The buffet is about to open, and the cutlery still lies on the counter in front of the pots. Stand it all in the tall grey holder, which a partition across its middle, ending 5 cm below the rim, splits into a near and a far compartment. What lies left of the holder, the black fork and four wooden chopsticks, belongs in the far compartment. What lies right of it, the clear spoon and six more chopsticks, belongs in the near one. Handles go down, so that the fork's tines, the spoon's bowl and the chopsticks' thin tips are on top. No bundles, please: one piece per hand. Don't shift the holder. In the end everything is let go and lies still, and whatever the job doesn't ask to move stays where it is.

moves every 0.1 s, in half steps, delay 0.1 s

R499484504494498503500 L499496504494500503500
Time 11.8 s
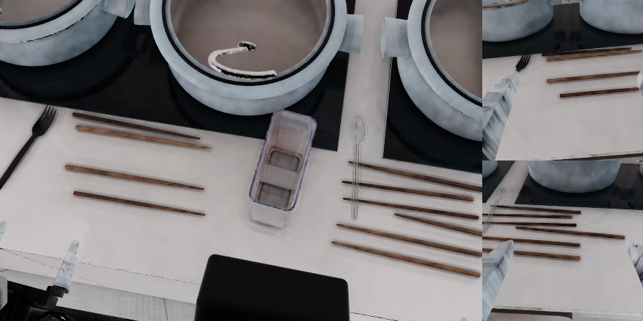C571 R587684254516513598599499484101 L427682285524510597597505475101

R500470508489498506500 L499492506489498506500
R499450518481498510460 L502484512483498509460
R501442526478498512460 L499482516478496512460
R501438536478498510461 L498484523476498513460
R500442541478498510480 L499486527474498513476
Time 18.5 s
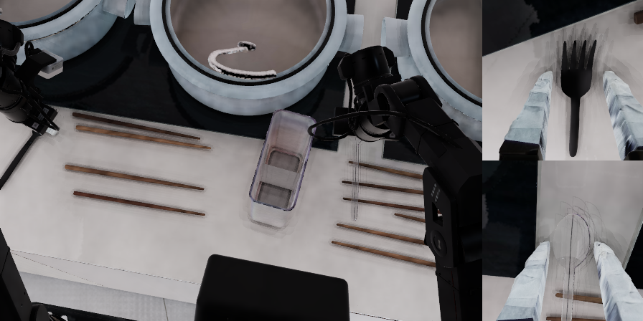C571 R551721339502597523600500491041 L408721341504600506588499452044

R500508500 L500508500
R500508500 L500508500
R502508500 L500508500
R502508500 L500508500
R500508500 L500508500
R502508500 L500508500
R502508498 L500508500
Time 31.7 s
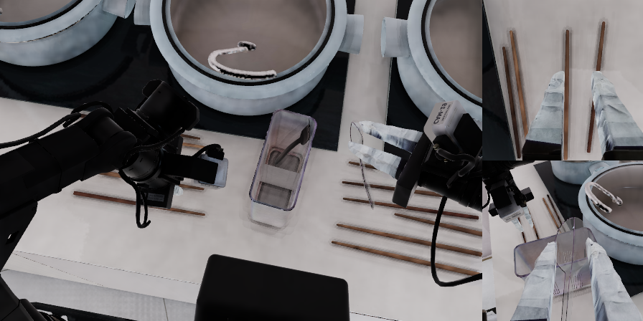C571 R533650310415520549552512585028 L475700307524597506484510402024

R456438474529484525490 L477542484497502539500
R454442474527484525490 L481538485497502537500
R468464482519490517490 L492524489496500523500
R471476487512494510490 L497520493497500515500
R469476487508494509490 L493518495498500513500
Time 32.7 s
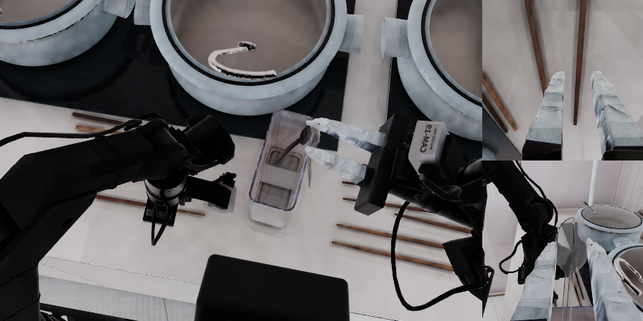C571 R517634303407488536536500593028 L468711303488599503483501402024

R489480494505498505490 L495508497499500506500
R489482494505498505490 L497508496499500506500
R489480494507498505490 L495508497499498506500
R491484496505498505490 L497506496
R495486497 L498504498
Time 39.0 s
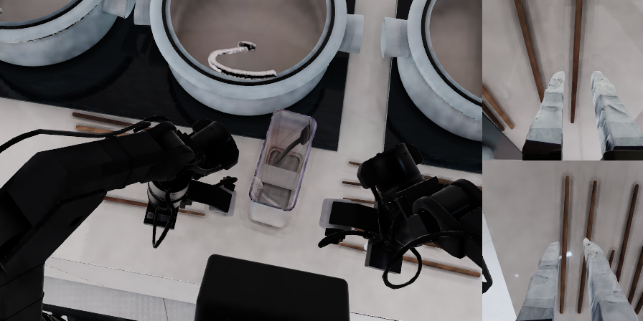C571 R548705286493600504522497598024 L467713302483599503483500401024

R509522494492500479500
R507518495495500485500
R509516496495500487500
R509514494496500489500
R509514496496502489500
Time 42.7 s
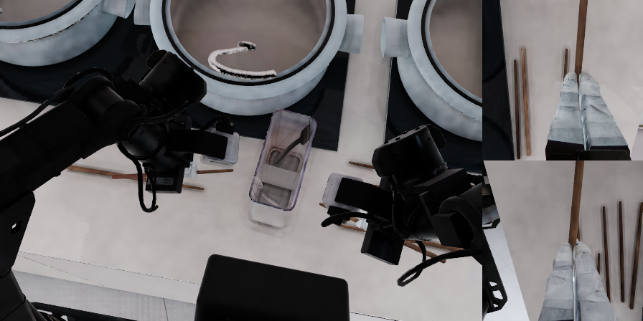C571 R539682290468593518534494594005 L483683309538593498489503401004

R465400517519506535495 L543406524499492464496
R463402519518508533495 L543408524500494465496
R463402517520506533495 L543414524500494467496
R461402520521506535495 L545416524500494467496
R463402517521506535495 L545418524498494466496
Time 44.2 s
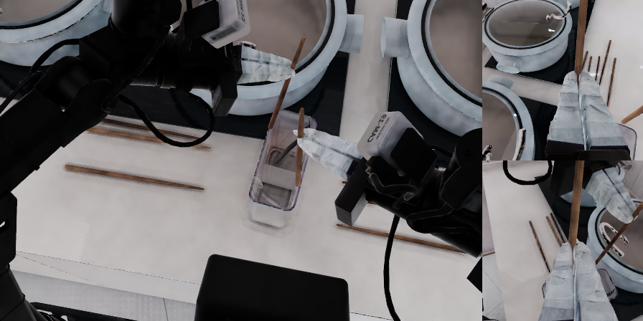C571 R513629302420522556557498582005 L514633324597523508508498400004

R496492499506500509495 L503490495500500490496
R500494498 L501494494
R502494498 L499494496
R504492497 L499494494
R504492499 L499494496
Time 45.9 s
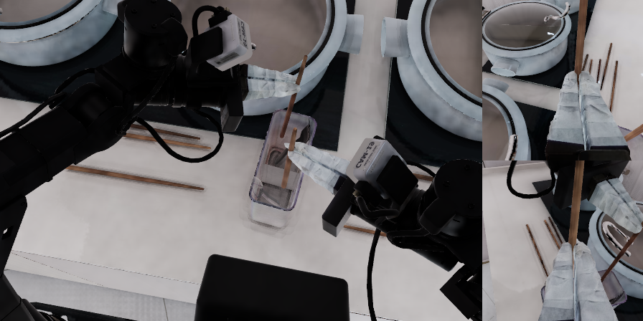C571 R512640301420517557557495582005 L516644323597521508508499400004

R488586500498500488495 L511586504498500511496
R487586498498500488495 L511586504498498511496
R487584498498500490495 L511588502498498511496
R487584498498500490495 L512588500498500511496
R487582498498500490495 L511586502498500511496
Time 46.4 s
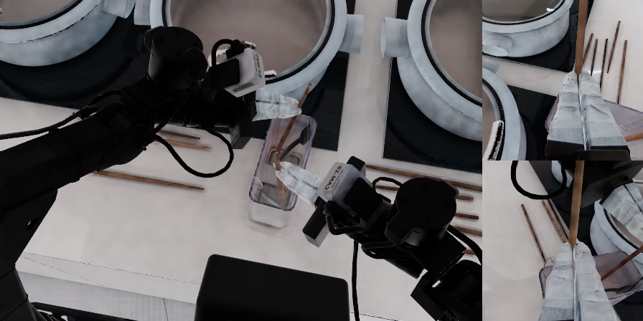C571 R509658301421522558557490582005 L519661323596527508509500400004

R487580498496500491495 L511584502496500511496
R491560498497500493495 L507566503498500509496
R494544499499500494495 L506548501497500507496
R496520499500500498514 L502526502499500504514
R498508498500500498511 L500514502500500502512
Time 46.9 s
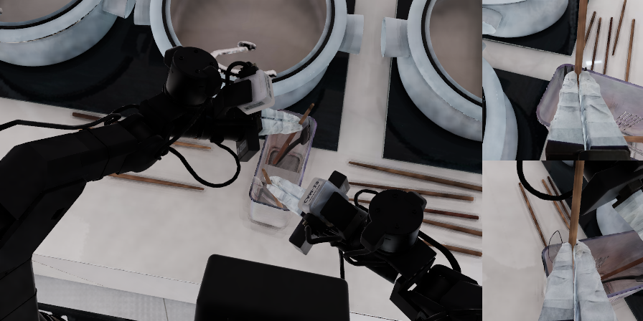C571 R507671300423527557556488582006 L520675323594533508508499400005

R498506500500500498508 L500508502500500502508
R498504500 L500508502
R498504500 L500508502
R498506500 L500508500
R512494490 L482494499
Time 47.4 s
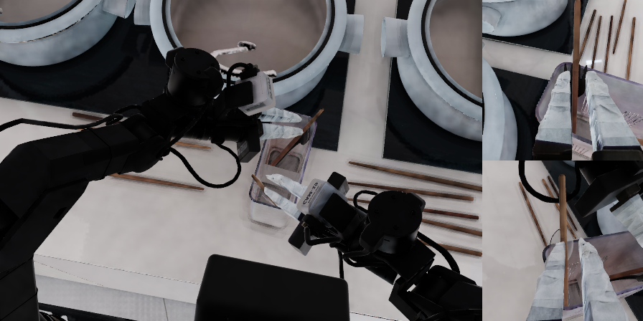C571 R507672300423527558557488582015 L521676323594533507508499400015

R527480479 L465478498
R537486481496500491500 L455478500502500510500
R541498488490498479500 L453482501504502520500
R544512494485496472500 L451488501503504528500
R548514495484496468500 L448490504504504532500
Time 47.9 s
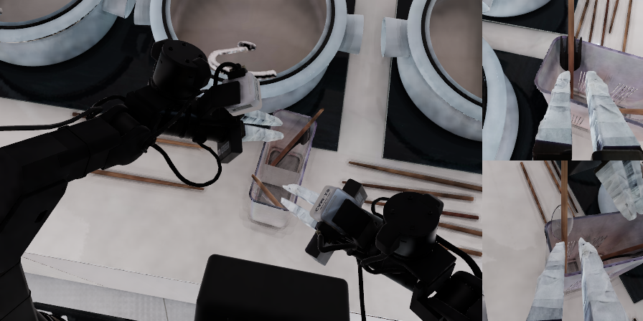C571 R514673296426539554553486583015 L512676322589545504505499400015

R550512497484496468508 L448496504502504534508
R548514497482496471508 L449502501502504534508
R550520497482496471505 L451512501500504535505
R550526495482494469500 L453522501500504535500
R550532495482494469500 L456534502500502535500
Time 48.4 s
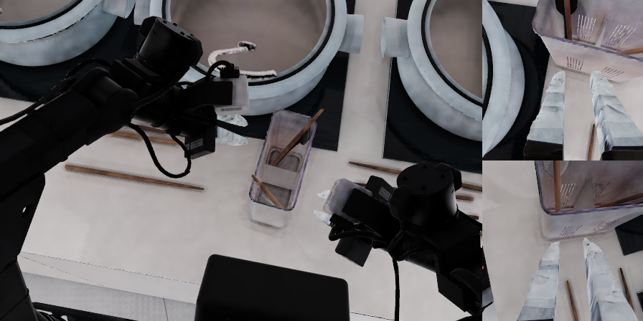C571 R526678294438566543544484588023 L499678321571570502499503400023

R548536497482496469500 L455538500498502535500
R548538497482496469500 L457542496498504533500
R546540495482494469500 L457544498498504533500
R544544496482496469500 L458548496498504535500
R542544496482496469500 L460548495500504535500
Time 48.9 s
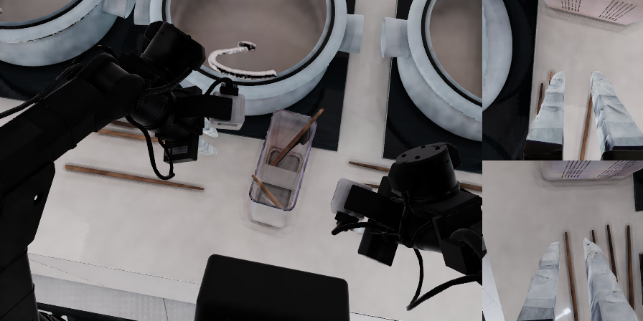C571 R538688293458586528535487593023 L488688320547588500495502400023

R538546497482494467500 L462550491500504535500
R536546497482494467500 L463552487501506536500
R530546498482496467500 L462554483499508537500
R528544499482496467500 L464552482499508537500
R524544499482494467500 L464550482499506539500
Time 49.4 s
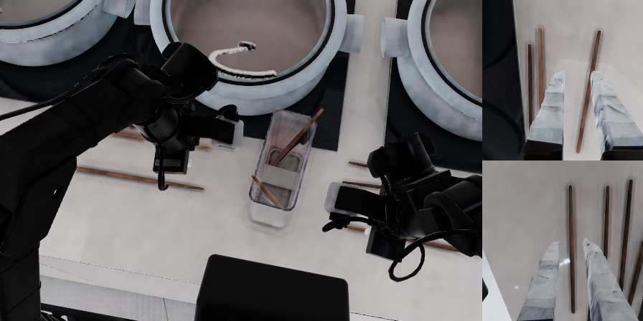C571 R548700292485598512527492596023 L478699319517599501490503401023

R520540498482494469500 L468546482501508536500
R512526500488496480500 L479532486498506523500
R508520500491496485500 L481526487497504515500
R510518500493498487500 L478522494501502514500
R510518500494498489500 L480520492500502512500
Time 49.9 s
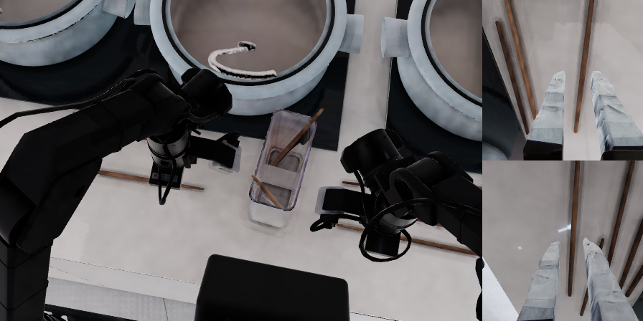C571 R552708292506600501523497597023 L471708316494600501485501401023

R508516499494498491500 L486516492500502510500
R506512501497498493500 L487514496501502508500
R506510501497498494500 L489514496501502506500
R506510499497498494500 L489512496501500506500
R506510499497500493500 L489510496499502506500
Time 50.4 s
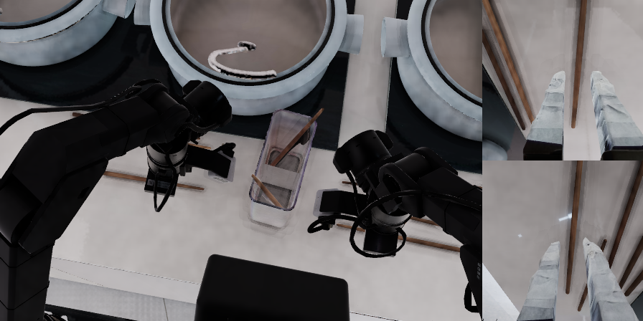C571 R554711292513599498521499598023 L467711314486599502484500401023

R506510499497500493500 L491510498499502506500
R504508499 L494508499
L498504498
hold
hold
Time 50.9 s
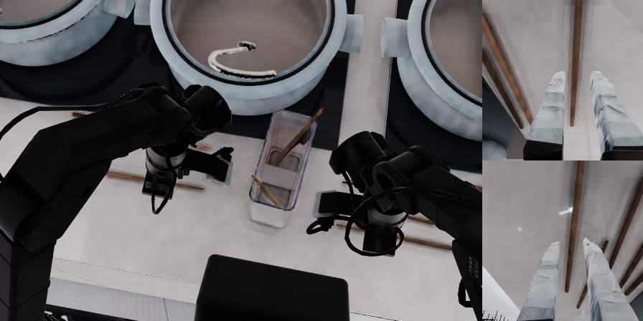C571 R555713291516599497520500598023 L465713314483599502483499401023

hold
R502512502 L498514500
R507526503 L496528501
R506538501 L494538499
R504542499 L496542499
R502532498 L496532501
R502522498 L496522501
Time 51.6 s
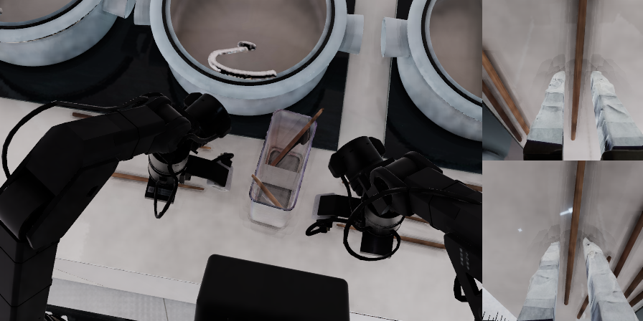C571 R555720292517599497521500598023 L465720314484599502483500401023

R502510500500498500476 L498510500502500502476
R502506500500498500476 L498506502502500502476
R502506498498500500489 L498508500500500500490
R502506498 L498508502500498500495
R502506498 L498506502500498500495
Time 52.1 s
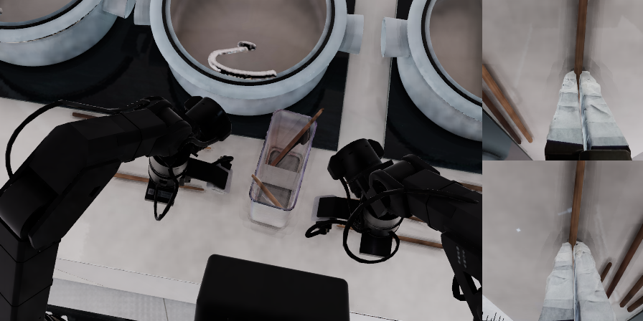C571 R555721292517599498520499598005 L465721314483598503482500402004

R502506498 L498506502498498500495
R502484498499500506496 L500486502499498494495
R502462498500500512496 L500462502498498488495
R489438504508504519496 L515440503496498478495
R474422511515506526496 L529424513501496471495
R464410513518506531496 L540412517502494465495
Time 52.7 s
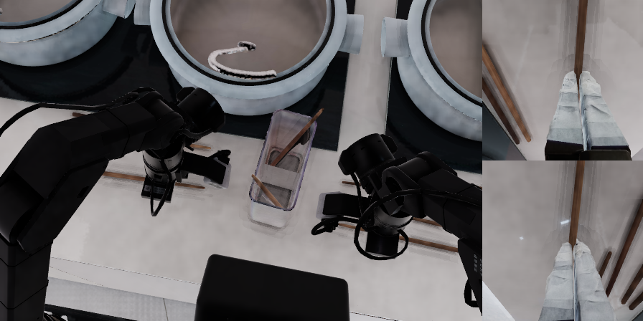C571 R554714292507600498521501598005 L467715313492600499483498401004

R462402513519508535496 L541404515501492461495
R462394513519508535496 L542396517502492459495
R464392513519508535496 L541394515503492461495
R462392513519508535496 L541392515503492461495
R462392513521510535496 L543394514501492461495
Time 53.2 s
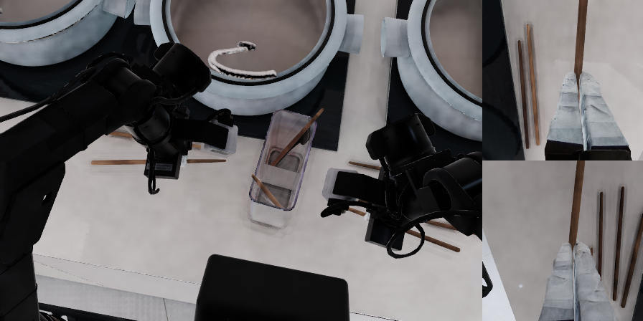C571 R544692294478597511528496596004 L478692316524597498488500401004

R461392511521508535496 L541396513503492461495
R463394507521506535496 L541400513503492463496
R463396507518506533496 L541402511503494463495
R461398507518506533496 L543402510503494463496
R461398509521506535496 L542406508501494463496
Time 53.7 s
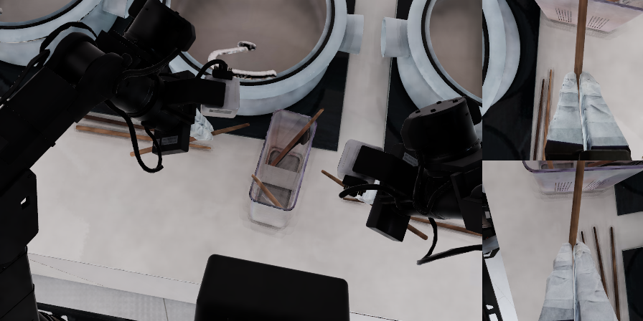C571 R535668297453584526538492592004 L490668318555584500495503400004

R461398507521506535496 L542406508501494463495
R463398507521508535496 L543410510502494465495
R460400505521506535496 L545412510501494463496
R462408505521506535496 L548416507501496463496
R462414503519506537496 L546420506501496463496
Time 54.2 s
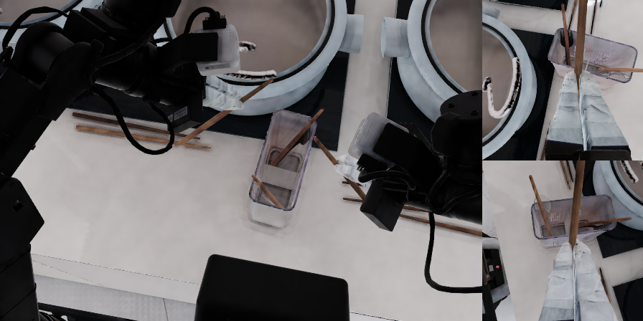C571 R525646300434562541547492588004 L500646320578562504502503400004

R464426501519506537496 L546432506501496461496
R464440501517506535496 L543442504501496461495
R467456500517506535496 L536454499499498464495
R471468499517506535496 L532460496499498462495
R481482495513504526496 L519474494500498469496
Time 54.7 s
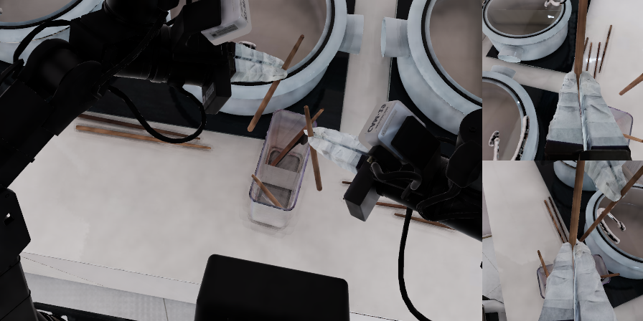C571 R516631302421531553555496583004 L512632323594533507508500400004

R489488494510502519496 L511486492500500480495
R493488495507502517496 L507486493501500484496
R497490494506502509496 L503490493500500490495
R501492494 L499496494
R501490494 L497494496
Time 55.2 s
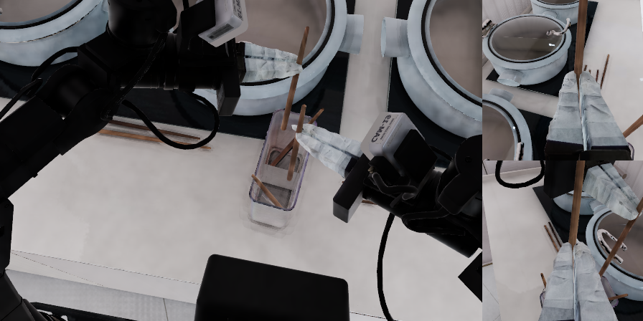C571 R513630303420518557558498582004 L515629323598519508509498400004

R501488494 L497492496
R501488494 L497492496
R501490494 L498494498
R501492496
R502496498
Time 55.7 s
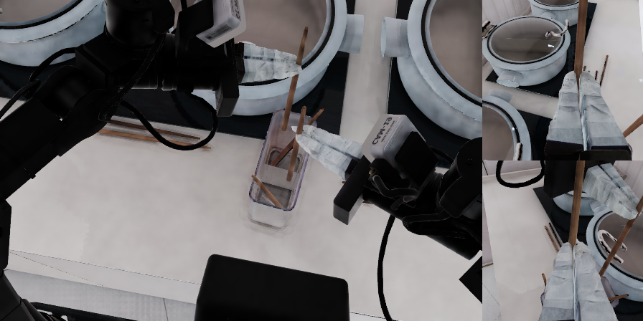C571 R513629302420517557557498582004 L515629322598518508509498400004

hold
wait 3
R496524501502498502496 L504526501501500504496
R492550500 L506550501499500506496
R489578498501500494496 L511574502498500509496
R489584498500500490496 L513580502498500511496
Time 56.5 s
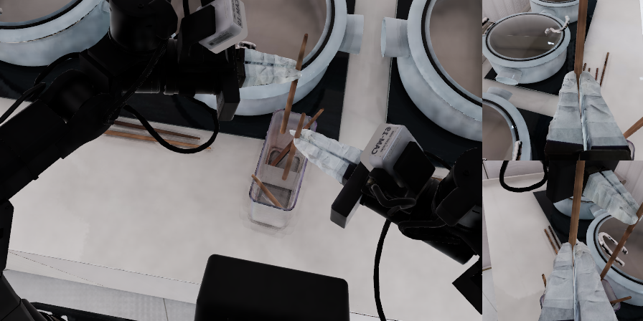C571 R513635302419515557557495582004 L516635322598520508508498400004

R487582498498500490496 L513582502498500511496
R488584500498500490496 L513584502498500511496
R487586498498498490496 L513586502498500511496
R487586498498500490496 L514586501496500511496
R487586498498500490496 L514586501496500511495
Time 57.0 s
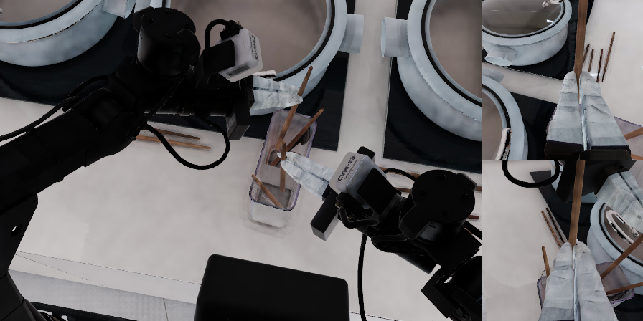C571 R510651301420519558557491582004 L518651322596526508509498400004

R487586496498500490496 L513588502498502511496
R489584498498500488496 L513586502498502511496
R489580496498500490496 L513586502496500511496
R491560498499500492496 L510566500498500509496
R493544497499500494496 L506548501499500506496
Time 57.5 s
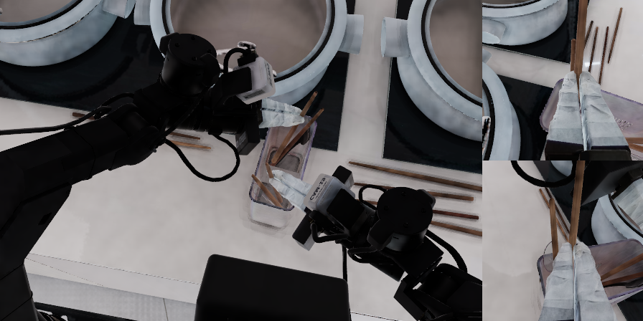C571 R508668301422524558557487581004 L520668323594533507508498400004

R496522501500500498514 L504526501501500504514
R498510500500500498512 L502514500500500502513
R500506500498500498508 L502508500500500502509
R500506500 L502508500
R500506500 L502506500
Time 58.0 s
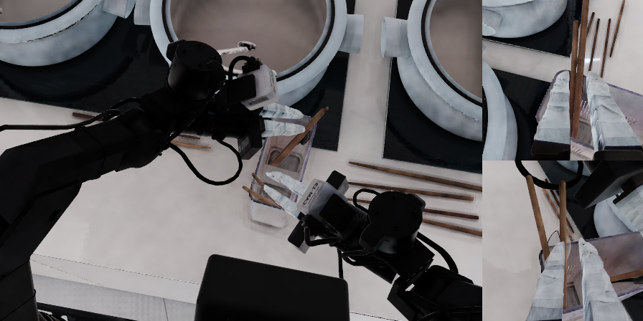C571 R507671301423525558557486581015 L521672323594535507509498400016

R500506500 L500508500
R514492489 L484494499
R526482477 L467478498
R539486482496498491500 L456486504500502508500
R546500495490494479500 L453496509503504516500
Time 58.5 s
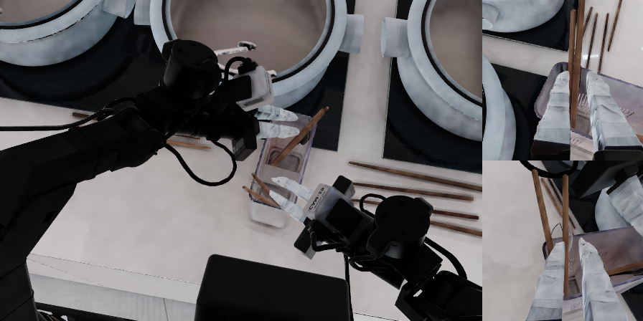C571 R510671298423528557556486582015 L518672322592538506507497400016

R554512506484494470500 L450510516502504524500
R556514508484494466500 L448518516502504530500
R556512508484494466508 L446520518502504530500
R556516508484494468508 L448526518500504531500
R556524508484494468505 L448536518500504533500
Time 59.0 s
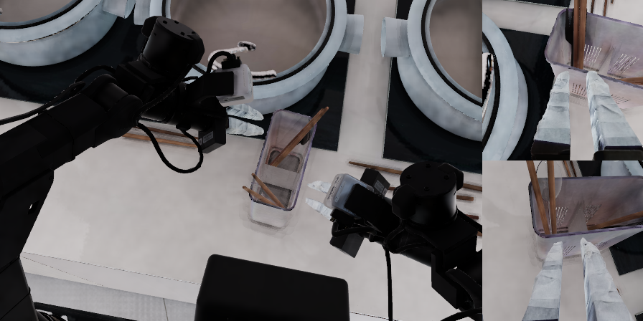C571 R523676298431556546545483588021 L505676324581558501501501400016

R556534508481494465500 L450540517500504533500
R554540506479492465500 L452544515500504533500
R552540508482492467500 L452546515502504532500
R551544509481492465500 L452548515502504532500
R549548509481492465500 L452548513500504531500
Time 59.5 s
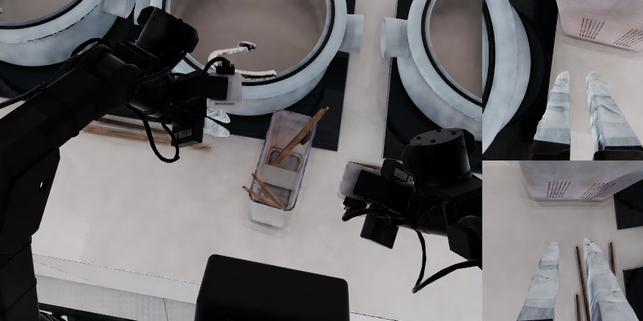C571 R537685299449580531532485593023 L493686327561579500495503400016

R545550510481492465500 L454550513500504531500
R543550510481494465500 L452552513500504533500
R537550511483494465500 L454552513500506533500
R535552512483492465500 L454552513500506533500
R529552511481492465500 L453552511500506533500
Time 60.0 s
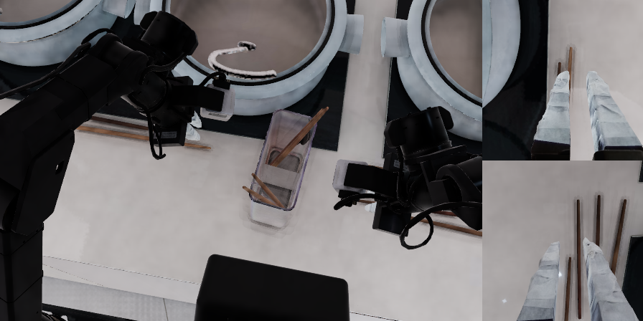C571 R548698301477596515522490597023 L481698329536593499489503401016

R524548510482494467500 L455548510499504529500
R512530508488494480500 L472532505499502518500
R509522506493496487500 L474526505498502513500
R512520508496498489500 L474524505500502510500
R511520506496498491500 L472524505498500511500
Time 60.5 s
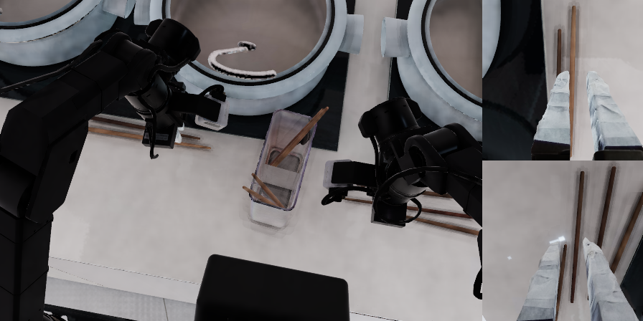C571 R553707303497600504517497599023 L472707331518598499484502401016

R511522504494498491500 L476522504500500508500
R509516502495498493500 L483518505500500508500
R507512505497498494500 L484514503499500506500
R507512505497498494500 L487512505501500504500
R509512502497500494500 L485510505501500504500
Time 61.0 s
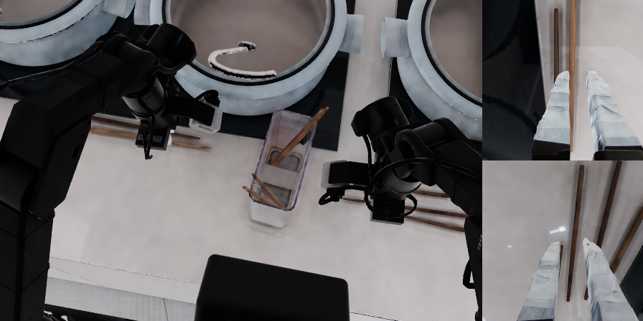C571 R555711304504600501514499599023 L468711332512599498484500401016

R509512502497500493500 L486510503501500506500
R509510502497500494500 L488510502
R502506502 L494508501
L496504503
hold
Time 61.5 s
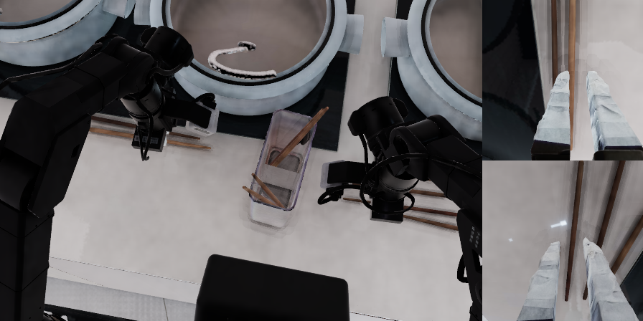C571 R556713304507600499514500599023 L466713332509600499483500401016

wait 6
R505514503 L500512502
R507526505 L500526502498498500500
R507538503 L498540498
R502542498 L497544496
R499532496 L499534496
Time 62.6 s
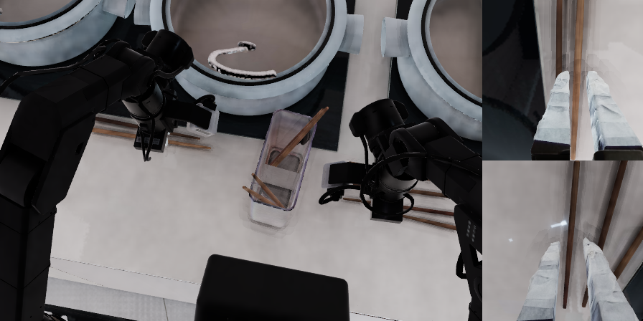C571 R557719305508600499514500599023 L466719333509600499484500401016

R500522498 L499522496
R500510500502498500476 L500510498500500500483
R500506500502500500476 L500506498500500500483
R499506496498500500489 L500506498498500500495
R499506496 L500506498498500500495
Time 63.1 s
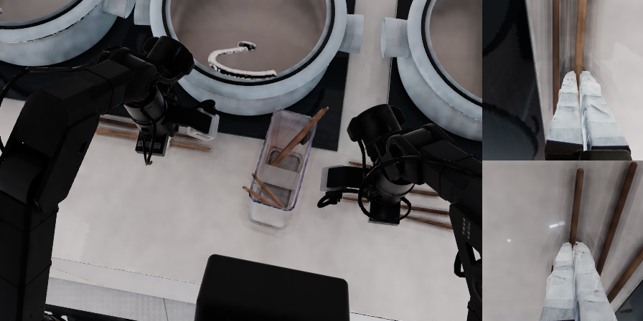C571 R557721305508600500514499599004 L466721333509600499484500401005

R500506498 L500506498498500500495
R500506498 L500506498
R500484498499500506496 L500484498497500494495
R500462498500500512496 L500462500496500489495
R486438501506502519496 L516438497498496480495
R472420505515506526496 L530422498503494473495
R464406503518508531496 L540404495504496465495
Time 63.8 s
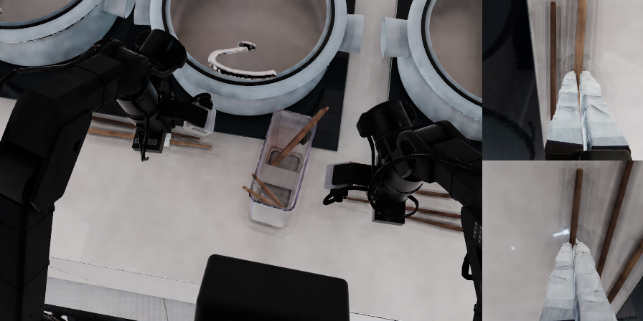C571 R555715304499600499515501599004 L467716332518598495485497401005

R461400499519508535496 L543396492503496463495
R459394500519508535496 L544390494503494463495
R459390500519510535496 L546386493505494460495
R459390500519508535496 L545386491505494460495
R459390498521508535496 L543386490503494463495
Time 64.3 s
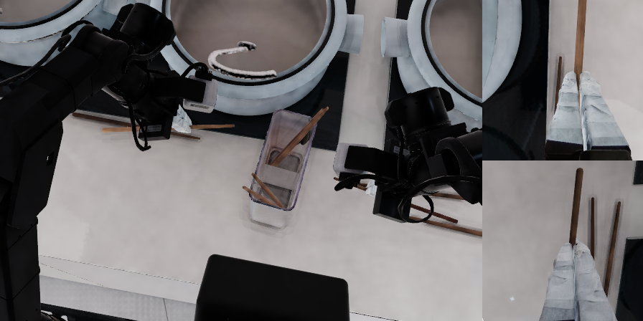C571 R546693304470594512524495597004 L479694330548587495489500401005

R459392498521508535496 L542388488503494463495
R459392498521508535496 L544390488503496463495
R459394498521508535496 L544392486503496463495
R458396496521506535496 L546394487505496462495
R460396495521506535496 L546396485505496462495
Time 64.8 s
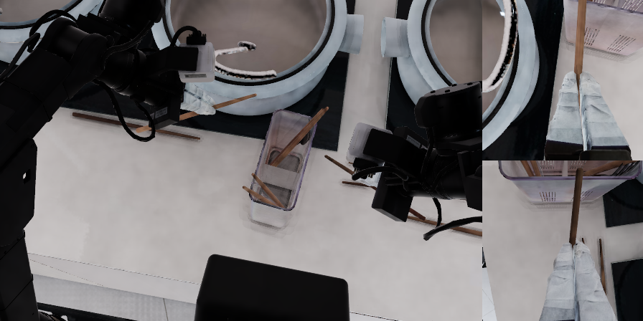C571 R534667303443577529536492593004 L491669328575566498497500400005

R460396495521508535496 L545394481505496460495
R460398493521506535496 L543396480505498460495
R460400491521506535496 L541400478503498463495
R462408491519506535496 L541408478503496463495
R461414489519506537496 L540412476505498460495
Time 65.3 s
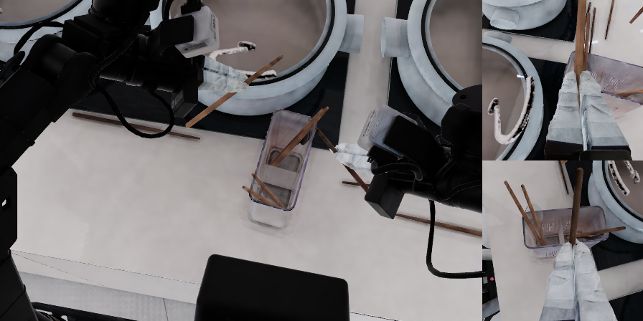C571 R525647304428555542545491589004 L502649327591541503503500400005

R461428487519506537496 L540424474505498460495
R463438487519506535496 L538432475503498461495
R467454486517506535496 L534450475503498461495
R471464487517508535496 L530462478503498461495
R479476488514506530496 L523476479502498467495
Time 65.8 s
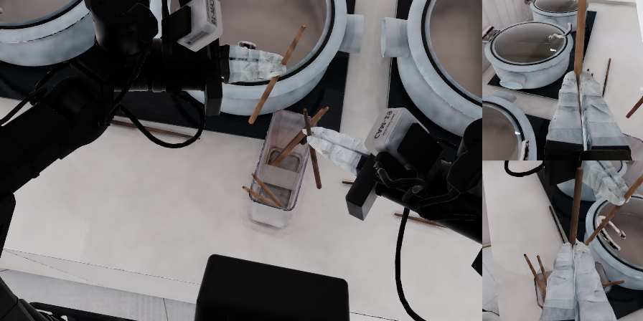C571 R516632303419524554554495584004 L512634325599507507507499400005

R483482487513504526496 L517484483501498473495
R494488491507502515496 L508490486501500486495
R500492490503500506496 L502496491
R503488493 L501494494
R503484493 L499492494
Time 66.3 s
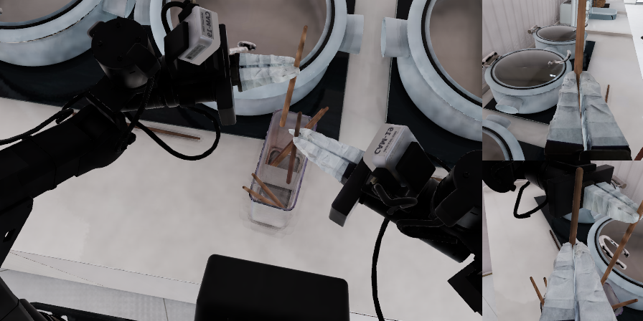C571 R513631302418510557557498582004 L515631323599492509509498400005

R503486493 L499492494
R503486493 L499492494
R503488493 L499492496
R501492496 L500496498
L500496498
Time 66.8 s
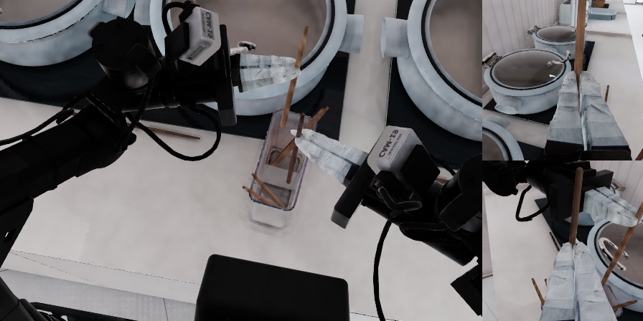C571 R513630301418509557557498582004 L515631323599492509509499400005

hold
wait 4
R496526501 L502524500
R492552501502498500496 L504550499
R488576502501498494496 L508574500499500504495
R488586502498500490496 L511586502496500509495
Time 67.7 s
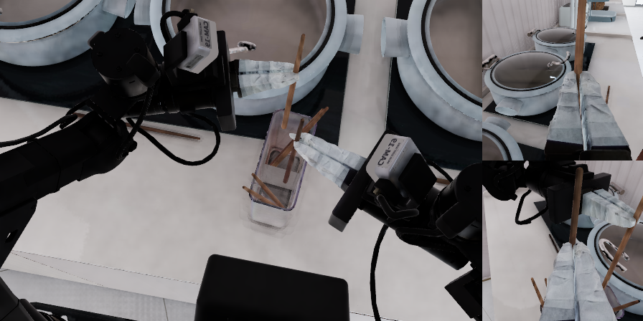C571 R512635301418507557557496582004 L515636322599491508508500400005

R488586502496500489496 L513586502498500511495
R488584500498500490496 L513584502500500510495
R488582502498500490496 L513584502498500509495
R488586500498500488496 L513586504498500509495
R490584500498500490496 L513588502498500511495
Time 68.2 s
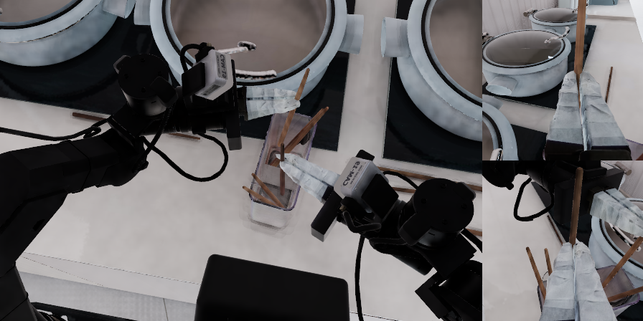C571 R510652302419512558557493582004 L517652322600497508508500400005

R490584500496500491496 L513590502498500511495
R490584502496500491496 L511586502498500511495
R490580500498500490496 L511586502498500511495
R492562500499500492496 L508566500498500509495
R493542497499498494496 L506548501497500507495
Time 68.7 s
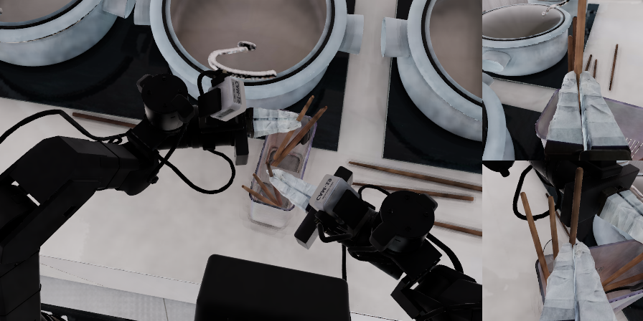C571 R508669302421518558557490581004 L519670322600504508508501400005

R498520498499498496514 L504526501498500502514
R500510500500500498512 L502512502500498502511
R500506500500500498508 L500510500500498502507
R500506500 L500506500
R500506500 L500506500
